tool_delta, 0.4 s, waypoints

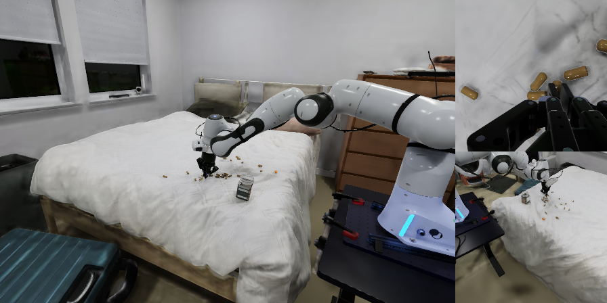R -97 538 1081, -14 96 24, 82 25 -51, 9. Camera 564, 1 35 94, 100 -4 0

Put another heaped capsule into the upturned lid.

R488503454511493512491
